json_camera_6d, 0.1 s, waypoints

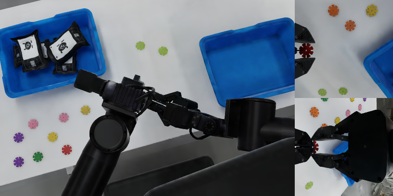R -3 0 916, -71 -30 64, 34 -94 -6, 2. L -33 -12 926, 9 -3 100, 34 -94 -6, 31. Camera 1008, 0 -22 -97
{"right": {"position": [-0.003, 0.000, 0.916], "rotation": [-0.617, -0.174, -0.767, 0.343, -0.937, -0.063], "gripper": 0.002}, "left": {"position": [-0.033, -0.012, 0.926], "rotation": [-0.937, -0.341, 0.074, 0.337, -0.940, -0.059], "gripper": 0.031}}

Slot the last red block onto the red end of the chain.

{"right": {"position": [-0.006, -0.001, 0.914], "rotation": [-0.606, -0.177, -0.775, 0.346, -0.937, -0.057], "gripper": 0.000}, "left": {"position": [-0.033, -0.012, 0.926], "rotation": [-0.938, -0.340, 0.074, 0.336, -0.940, -0.064], "gripper": 0.016}}
